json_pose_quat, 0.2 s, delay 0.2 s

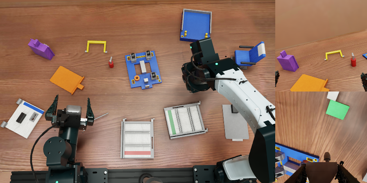R 339 -144 107, 31 15 -94, -91 -25 -33, 30. L 242 246 186, 100 -4 -8, -6 -97 -24, 90. Camera 18 46 899, 33 -1 -95, -3 -100 0
{"right": {"position": [0.339, -0.144, 0.107], "rotation": [0.154, -0.786, 0.594, -0.079], "gripper": 0.030}, "left": {"position": [0.242, 0.246, 0.186], "rotation": [0.070, -0.726, 0.105, -0.676], "gripper": 0.090}}

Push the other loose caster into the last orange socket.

{"right": {"position": [0.359, -0.070, 0.103], "rotation": [0.188, -0.770, 0.608, 0.046], "gripper": 0.020}, "left": {"rotation": [0.071, -0.726, 0.105, -0.676]}}
